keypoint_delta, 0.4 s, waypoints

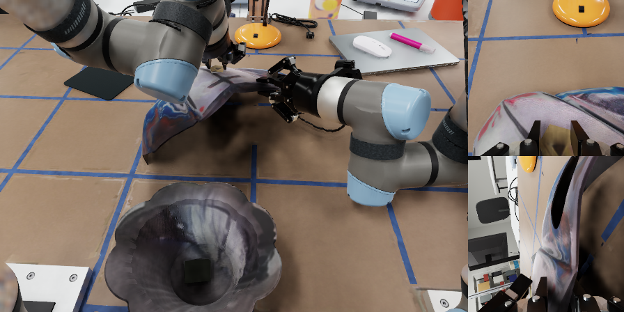R 60 394 571, -62 34 71, 13 93 -34, 22. L -40 375 631, 6 78 62, 100 1 -10, 30. Camera 481, -1 73 68, 100 1 0

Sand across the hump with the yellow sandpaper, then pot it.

R500500500503520493497480507 L526503517452511491511508484
